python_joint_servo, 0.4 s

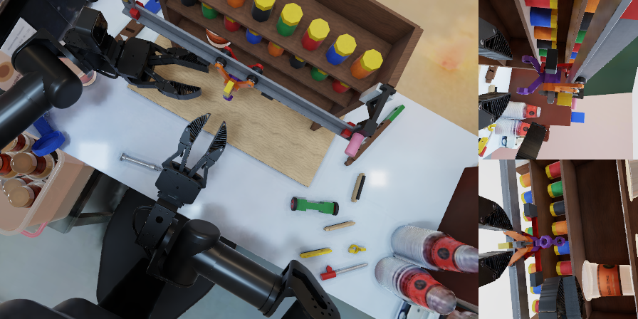R joints -36 -26 91 -111 168 12 92, 407 3 275, 95 -5 32, 1 99 12, 25. L joints -19 34 -23 -85 43 -4 -62, 481 76 229, 21 -97 11, -98 -21 6, 42. Camera 303 -47 840, 12 -4 -99, 47 -88 9
right.servo_j([-0.622, -0.452, 1.581, -1.933, 2.931, 0.208, 1.613])
right.gripper.move(0.025)
left.servo_j([-0.323, 0.593, -0.406, -1.482, 0.758, -0.067, -1.089])
left.gripper.move(0.042)

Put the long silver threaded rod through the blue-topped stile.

right.servo_j([-0.540, -0.474, 1.505, -2.074, 2.756, 0.200, 1.607])
right.gripper.move(0.026)
left.servo_j([-0.100, 0.672, -0.394, -1.768, 0.645, 0.009, -0.733])
left.gripper.move(0.047)
